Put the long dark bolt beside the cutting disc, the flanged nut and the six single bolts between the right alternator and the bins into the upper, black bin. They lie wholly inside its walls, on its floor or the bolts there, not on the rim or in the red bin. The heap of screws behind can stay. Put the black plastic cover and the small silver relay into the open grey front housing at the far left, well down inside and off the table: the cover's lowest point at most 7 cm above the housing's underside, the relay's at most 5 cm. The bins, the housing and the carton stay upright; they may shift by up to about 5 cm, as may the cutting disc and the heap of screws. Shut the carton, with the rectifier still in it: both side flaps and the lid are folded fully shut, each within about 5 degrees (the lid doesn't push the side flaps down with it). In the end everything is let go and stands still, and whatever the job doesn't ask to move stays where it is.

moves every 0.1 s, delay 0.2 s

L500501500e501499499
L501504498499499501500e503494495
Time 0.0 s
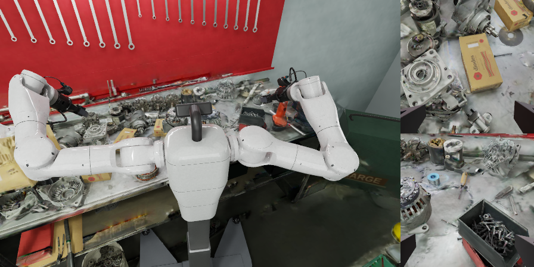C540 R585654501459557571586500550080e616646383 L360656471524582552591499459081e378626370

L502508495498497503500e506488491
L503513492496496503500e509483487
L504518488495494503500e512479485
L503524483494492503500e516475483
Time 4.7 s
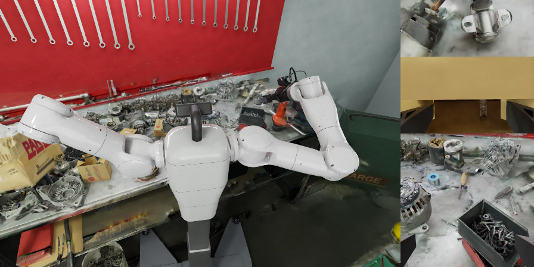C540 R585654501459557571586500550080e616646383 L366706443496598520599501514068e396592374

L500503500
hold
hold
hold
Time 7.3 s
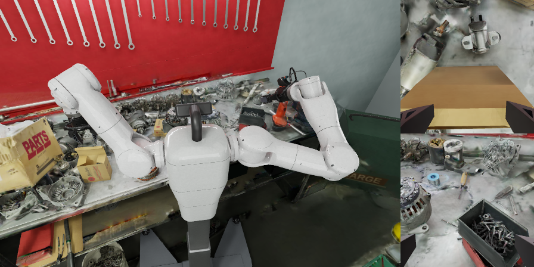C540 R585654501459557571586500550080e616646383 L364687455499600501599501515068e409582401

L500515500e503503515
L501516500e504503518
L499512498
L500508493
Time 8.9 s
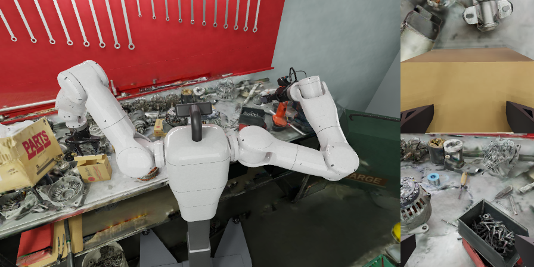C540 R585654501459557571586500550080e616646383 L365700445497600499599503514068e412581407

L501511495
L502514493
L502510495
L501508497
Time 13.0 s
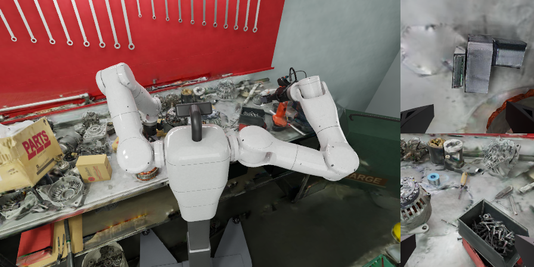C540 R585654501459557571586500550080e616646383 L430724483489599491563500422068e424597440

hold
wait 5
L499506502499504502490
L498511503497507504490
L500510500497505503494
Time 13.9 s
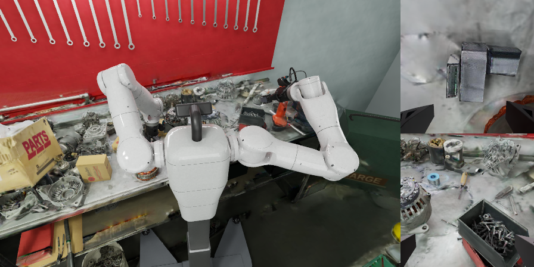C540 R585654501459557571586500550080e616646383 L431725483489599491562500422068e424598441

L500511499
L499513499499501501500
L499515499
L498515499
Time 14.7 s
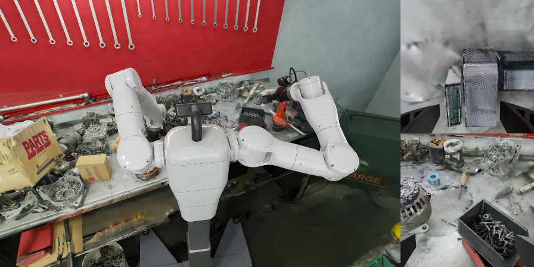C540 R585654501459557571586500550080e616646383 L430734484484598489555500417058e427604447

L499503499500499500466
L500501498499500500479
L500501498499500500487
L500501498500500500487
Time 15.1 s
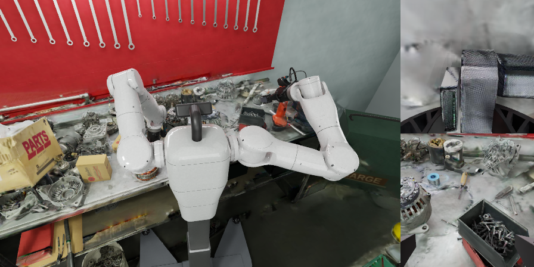C540 R585654501459557571586500550080e616646383 L430736484483598489556500417038e428605448

L500501498500500500487
L500489498
L500478498
L491462501500502501490
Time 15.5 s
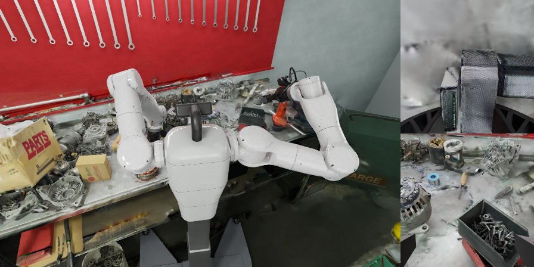C540 R585654501459557571586500550080e616646383 L430736484483598489555501417037e429605448

L482454500500504501490
L472452500501506502490
L467455499501508503490
L465456498501509503490
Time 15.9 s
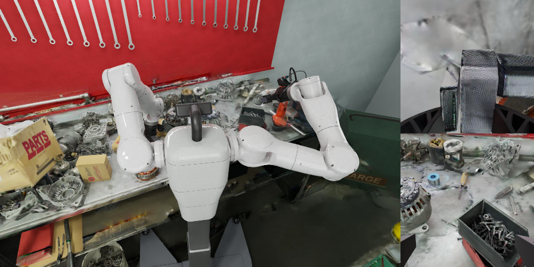C540 R585654501459557571586500550080e616646383 L426721482481597488551499414037e428596441

L465456498500509503490
L465456497500508503490
L465456498501508503490
L479473499501504502490
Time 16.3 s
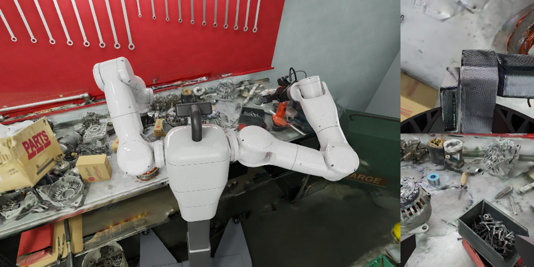C540 R585654501459557571586500550080e616646383 L412705481476597490538500408037e427587430

L494490500
hold
hold
L494498500501500501490e498499497
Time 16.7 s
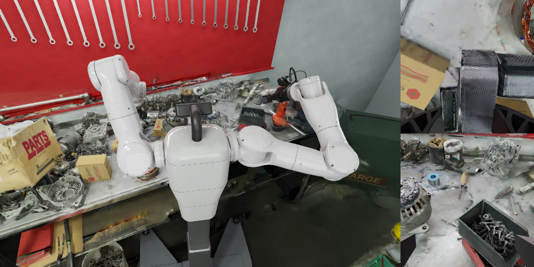C540 R585654501459557571586500550080e616646383 L405696481473596492533502406037e427583424

L477497500502501503490e496498495
L454495500504502507490e493498492
L435492496505503510490e490498489
L422490490505505512490e487497486
L413489482504506513490e485497484
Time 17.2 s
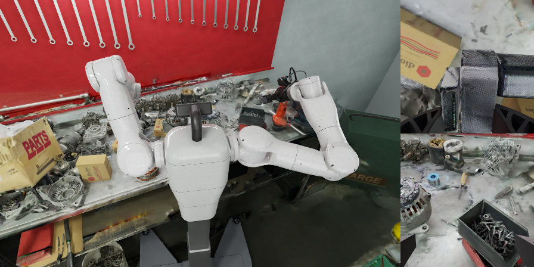C540 R585654501459557571586500550080e616646383 L392695481466594497529508405037e425582422

L412490471502507512490e483498482
L415493459500508510490e482498479
L423498449498508508490e482499478
L435504440496508505490e482500477
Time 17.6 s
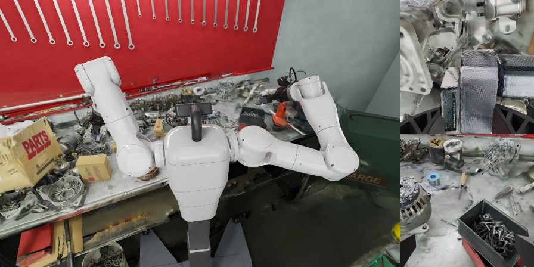C540 R585654501459557571586500550080e616646383 L356690473449586507515516402037e419581416

L449511433495508501490e483501477
L463516429494507498490e484502478
L477521429493506495490e485503479
L489524432494505493490e486503481
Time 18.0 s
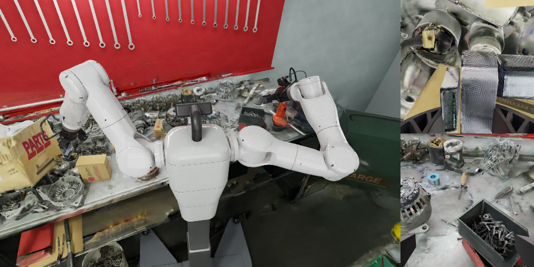C540 R585654501459557571586500550080e616646383 L331693450446583509499510401037e412582408

L499524439495504492490e488503483
L505521448495503492490e491503486
L507516462497502493490e493503489
L505509477498501495490e496502493
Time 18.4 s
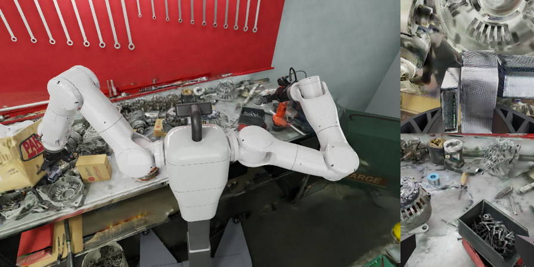C540 R585654501459557571586500550080e616646383 L327702424454589506491502400037e407583401

L502504491e498501497
hold
hold
hold
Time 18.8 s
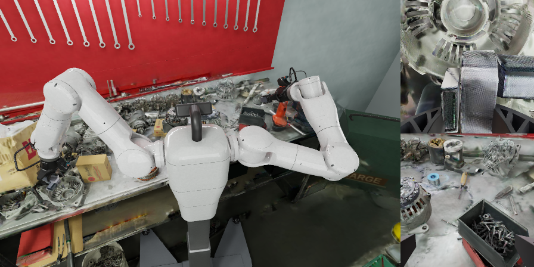C540 R585654501459557571586500550080e616646383 L329705415460592503490499401037e405584399

hold
L500506500
L500512500
L501515500
L501515500
L501515500
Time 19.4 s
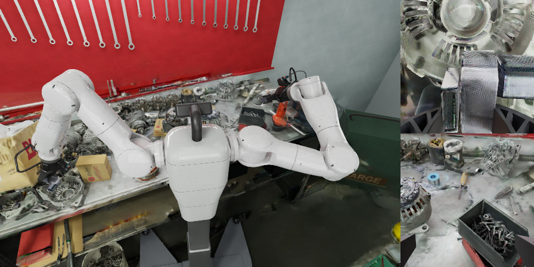C540 R585654501459557571586500550080e616646383 L329708416460591504490500401037e403585399

L501516499500500500490
L501514499
L501514499
L500515500
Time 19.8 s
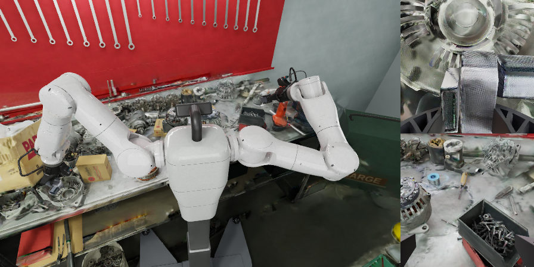C540 R585654501459557571586500550080e616646383 L329714416459591504490500401037e400588399

L501516500
L501514500
L501514499
L500515499
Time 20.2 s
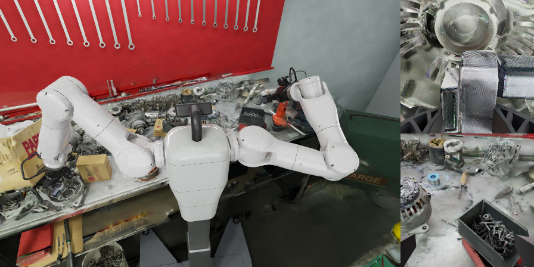C540 R585654501459557571586500550080e616646383 L329719416459591504490500401037e396591400

L501516499
L501514500
L501511500
L500508499
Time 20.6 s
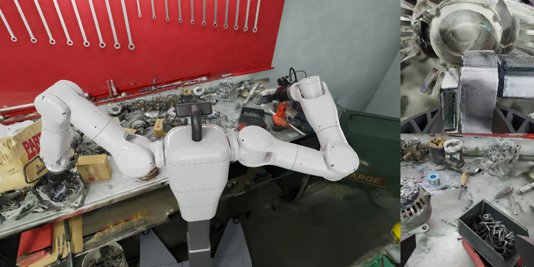C540 R585654501459557571586500550080e616646383 L329724416459591504490500401037e393594400

L500505499500500500514
L501503499500500500512
L501501499500500500509
hold
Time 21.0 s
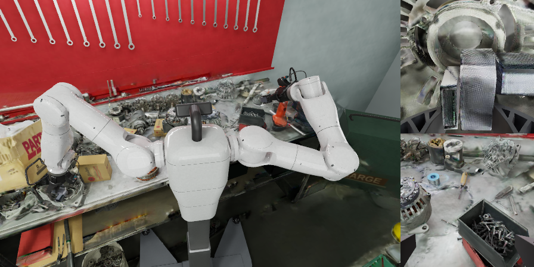C540 R585654501459557571586500550080e616646383 L329727416459591505490500401044e391596400

L503489500
L506476501
L505462515499497502500
L505455527499494502500
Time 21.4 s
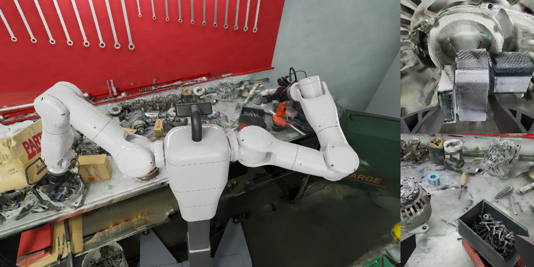C540 R585654501459557571586500550080e616646383 L330727416460592504490500401048e392595400

L504456541500493502500
L501460545499492502500
L501462548499492502491
L501464547499492503491
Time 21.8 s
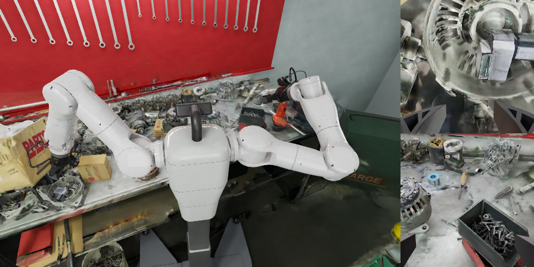C540 R585654501459557571586500550080e616646383 L332709426459591498500498400048e402586403

L501479528499496502494
L500493509
hold
hold
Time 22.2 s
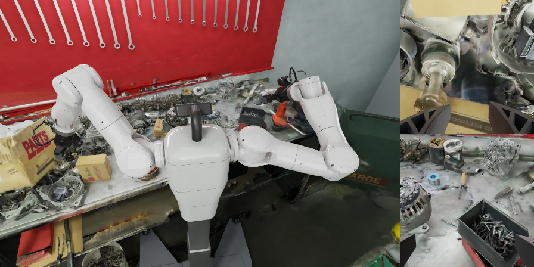C540 R585654501459557571586500550080e616646383 L333698441457590494509497400040e407584408

hold
L501500505500499501500e501501505
L506501521501497503500e505503516
L515503541501496505500e510506530
L529511554501495505500e514510541
L546523558500494504500e517516548
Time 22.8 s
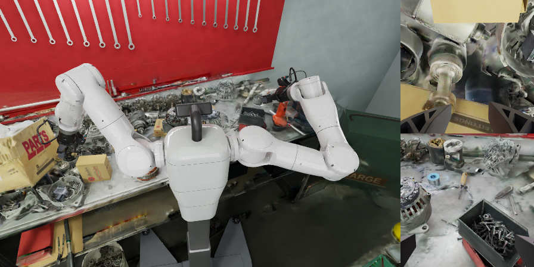C540 R585654501459557571586500550080e616646383 L334698446454589493513499401040e409585412

L563536552498493501500e519522550
L574545540496493498500e520526548
L576548524494493496500e519527542
L567542511494494495500e515524532
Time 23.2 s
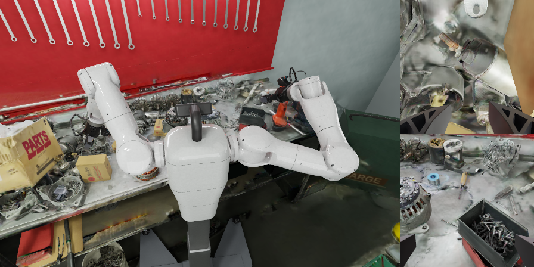C540 R585654501459557571586500550080e616646383 L355708468452587488525500403040e415591429

L544527503496497496500e509515519
L518511501e504507508
L503502501
L500500500
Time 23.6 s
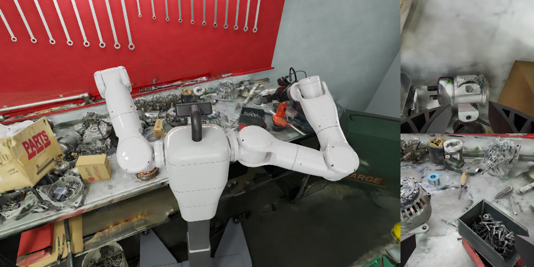C540 R585654501459557571586500550080e616646383 L377721472458588479532493406040e420599441

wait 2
L498506499
L495511498
L493513497
L492512496
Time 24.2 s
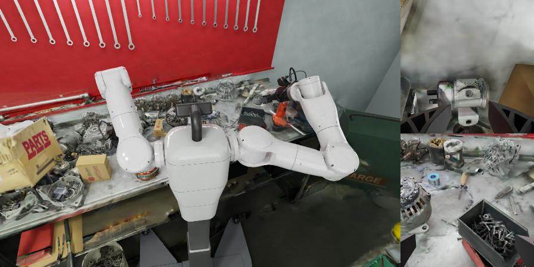C540 R585654501459557571586500550080e616646383 L377723472458588479532493406040e420600441

L491512496
L491513496
L492512496
L496509497
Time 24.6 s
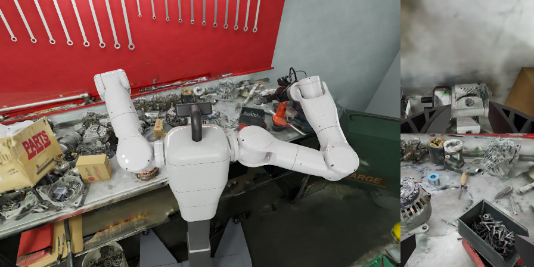C540 R585654501459557571586500550080e616646383 L374727471458588479532493406040e418603443

L498507499
L499505500500500501471
L500503500500500501471
L500502500500500500483
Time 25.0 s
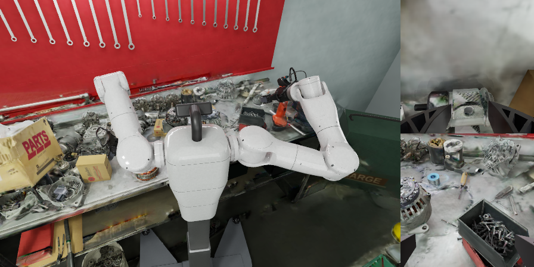C540 R585654501459557571586500550080e616646383 L373731470458588479532493406034e417605444

L501502500500500500489
L501502500500500500489
L501501500500500500489
L501488500
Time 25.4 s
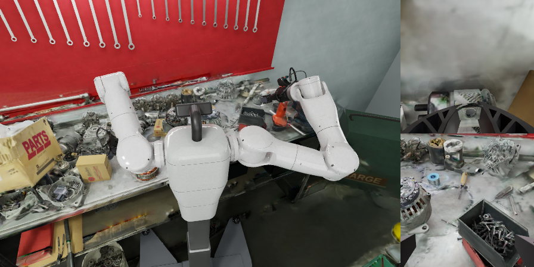C540 R585654501459557571586500550080e616646383 L372731470457588479532493406023e417606444

L501475500
L493455499501503500490
L488444498503505499490
L484439495504506499490
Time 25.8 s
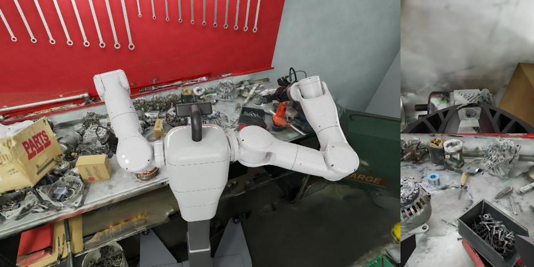C540 R585654501459557571586500550080e616646383 L373725469458588478531492405023e418601441

L483440493505508499490
L482440491505508499490
L482440491504507499490
L488463497503503500490
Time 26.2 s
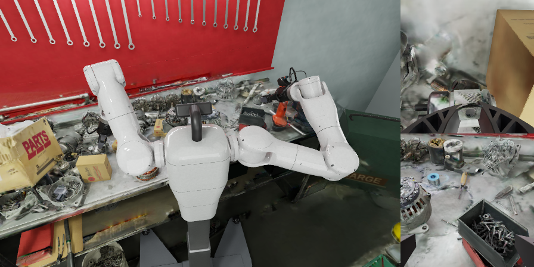C540 R585654501459557571586500550080e616646383 L367703466459590486520494402023e420587427

L494485501
L499497500
L499498500
L499498500
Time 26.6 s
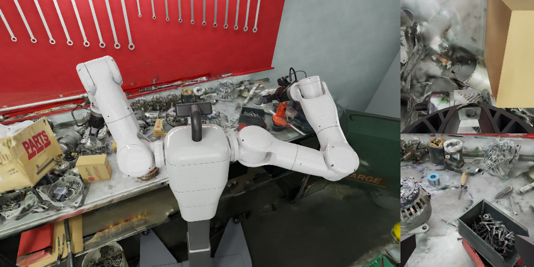C540 R585654501459557571586500550080e616646383 L364692464459591490516496401023e421581417

L499498500
L499498500
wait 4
L495501497500501501490e499500498
L481503486501501503490e496499494
L467507471501502504490e492499490
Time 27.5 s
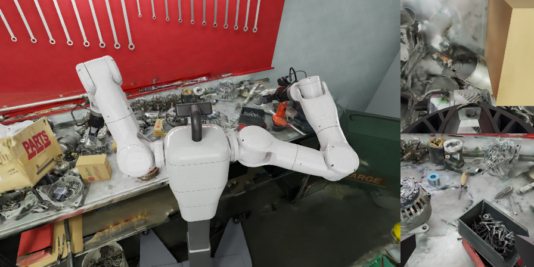C540 R585654501459557571586500550080e616646383 L364691464459591490516497401023e421581417

L459512456500503504490e489499485
L460517445500504503490e486499482
L469523437501505501490e486500480
L483528434501505498490e486500478
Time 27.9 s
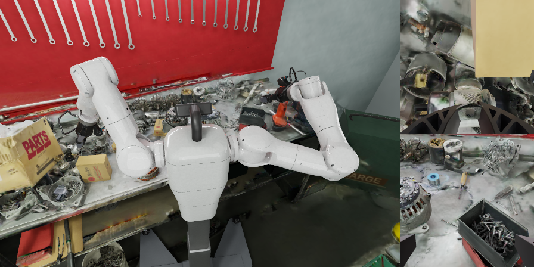C540 R585654501459557571586500550080e616646383 L349694451452587494510499401023e418580412

L498532436501505494490e485501479
L511533444502505492490e487502480
L520530453502504492490e489502483
L522523466502503492490e492502486
